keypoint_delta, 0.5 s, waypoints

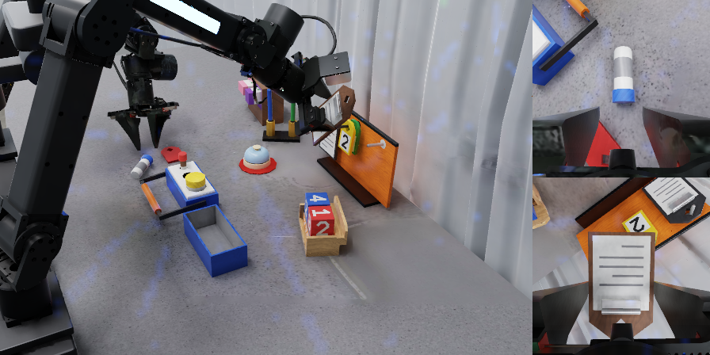R 112 402 875, 68 64 36, -4 -46 89, 72. L -268 567 1056, 12 86 -49, -93 27 25, 43. Camera 611, 0 53 85, 100 0 0

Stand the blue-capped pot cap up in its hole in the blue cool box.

R519643493571393516511473501 L499499499492500498501499496
